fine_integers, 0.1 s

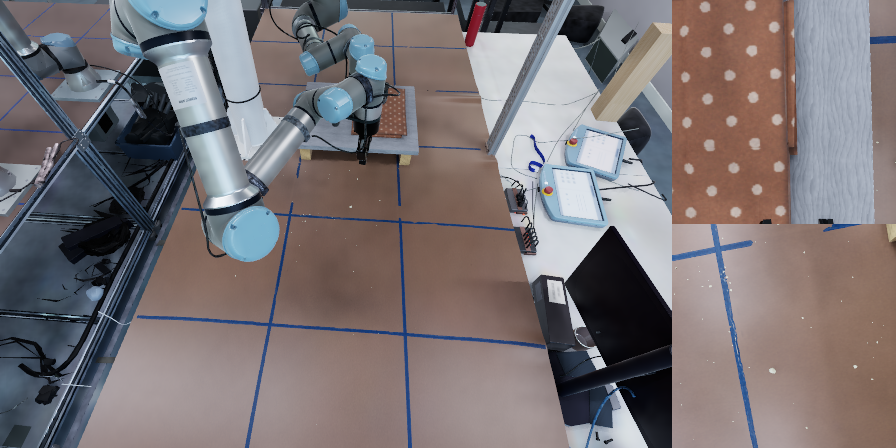R 451 -325 230, 0 1 -100, 19 98 0, 37. L 426 -69 143, 0 0 -100, -4 -100 0, 36. Camera 418 -1121 1002, -4 57 -82, 100 7 0
45050,-32518,23035,-2990,-31250,-80,3659,42637,-6897,14296,31383,-566,-15,3624

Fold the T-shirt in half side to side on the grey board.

45050,-32518,23029,-2993,-31259,-95,3658,44054,-6702,13792,31378,-549,4,3658
